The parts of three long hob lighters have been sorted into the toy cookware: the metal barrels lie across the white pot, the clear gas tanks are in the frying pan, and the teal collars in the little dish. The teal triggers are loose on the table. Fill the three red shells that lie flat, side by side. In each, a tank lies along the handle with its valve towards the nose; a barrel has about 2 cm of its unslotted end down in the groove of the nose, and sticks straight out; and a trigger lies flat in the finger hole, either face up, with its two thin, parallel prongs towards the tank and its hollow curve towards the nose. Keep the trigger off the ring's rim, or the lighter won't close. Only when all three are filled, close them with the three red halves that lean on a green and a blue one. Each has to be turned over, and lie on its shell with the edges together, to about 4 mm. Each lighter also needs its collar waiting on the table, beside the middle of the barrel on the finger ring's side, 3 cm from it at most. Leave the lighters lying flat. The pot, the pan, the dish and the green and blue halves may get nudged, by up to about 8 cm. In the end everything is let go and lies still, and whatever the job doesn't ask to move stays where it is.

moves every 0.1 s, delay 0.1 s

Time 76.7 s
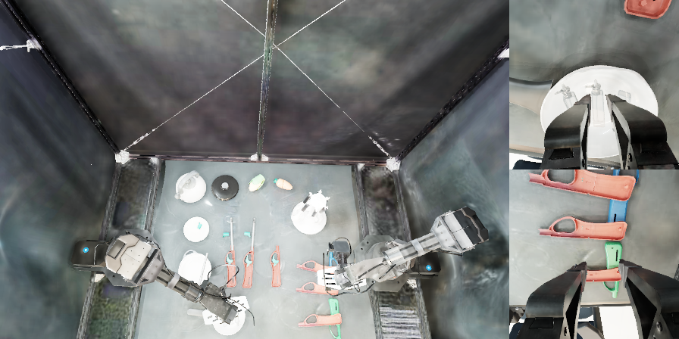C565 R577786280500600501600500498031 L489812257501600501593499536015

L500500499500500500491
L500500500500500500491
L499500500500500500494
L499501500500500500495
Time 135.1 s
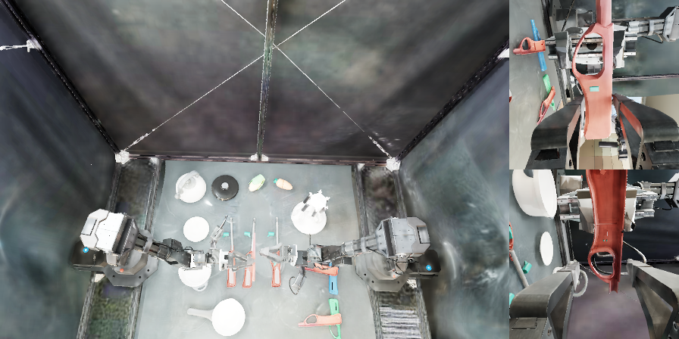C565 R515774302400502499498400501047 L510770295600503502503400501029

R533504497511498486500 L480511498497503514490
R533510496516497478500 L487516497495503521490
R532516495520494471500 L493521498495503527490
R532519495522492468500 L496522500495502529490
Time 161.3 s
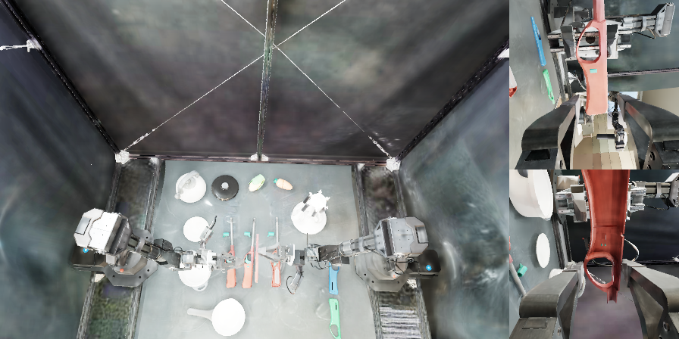C565 R511772302400500499500400501038 L505771294600500501500400501038

L523497497498501499500
L521496497
L519496498
L516496497
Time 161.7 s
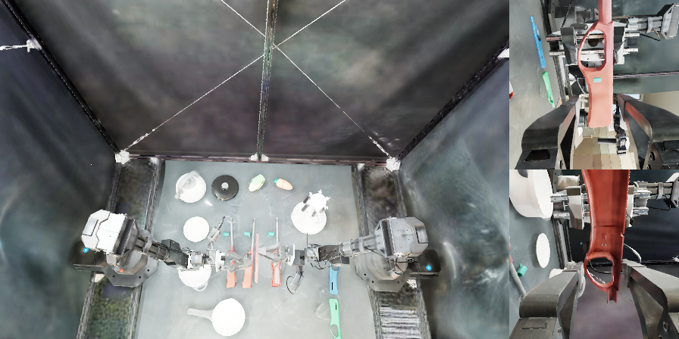C565 R511772302400500499500400501038 L511771293600501501501400502038

L514495498
L510495498
L508496498
L506496497
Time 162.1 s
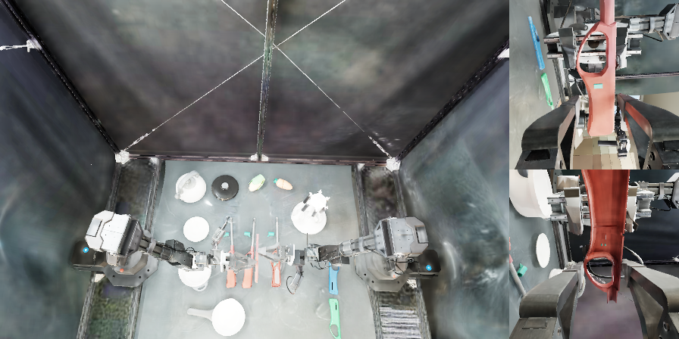C565 R511772302400500499500400501038 L514771293600501501501400502038

L505496498
L504495498
L504495498
L504494498
L503495498
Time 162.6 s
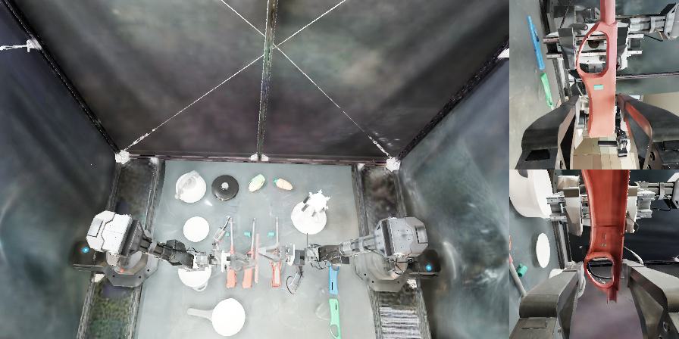C565 R511772302400500499500400501038 L514771293600500501500400502038

L502495499
L502497499
L501498499
hold
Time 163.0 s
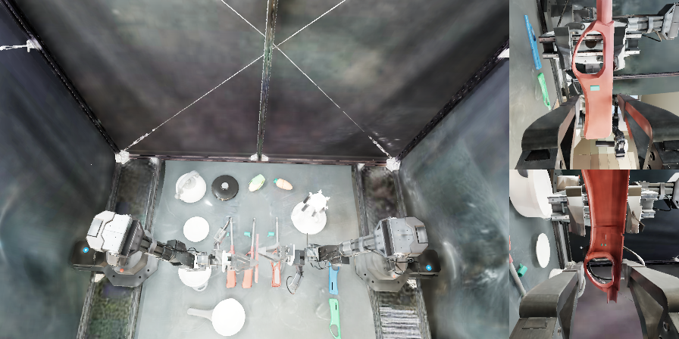C565 R511772302400500499500400501038 L515770293600499501499400503038

hold
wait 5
L500500500500500500481
L500500500500500500481
L500500500500501500490
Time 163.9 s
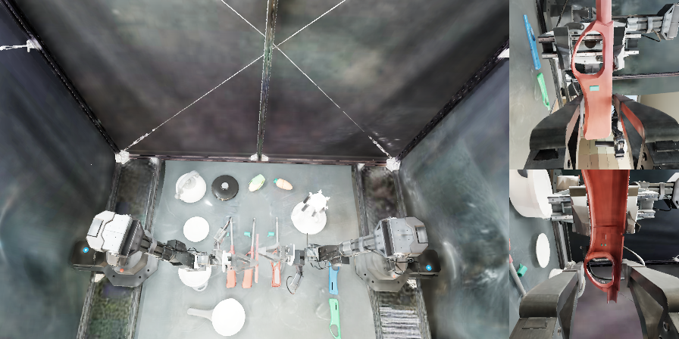C565 R511772302400500499500400501038 L515770293600499501499400503028

L500499500500501500492
L500500499500501500492
L500499500500500500492
hold
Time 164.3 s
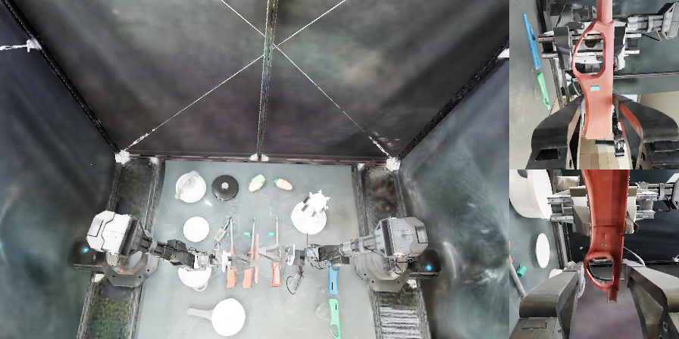C565 R511772302400500499500400501038 L515770293600500500500400503028

hold
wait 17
R500500499500500500514
R500499500500501500510
R500499500500500500505
